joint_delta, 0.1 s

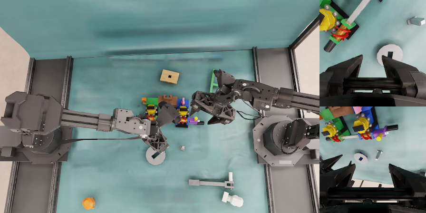R joints -20 -14 34 23 53 75, 57 -139 170, -17 39 -90, -33 -89 -32, 69. L joints -2 17 7 4 62 -46, 0 36 91, 4 -8 -100, -74 -67 2, 39. Camera -159 -6 1039, 28 2 -96, 1 -100 -1

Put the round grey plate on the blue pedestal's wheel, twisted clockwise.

R611412564314394454501 L463542493472502486499
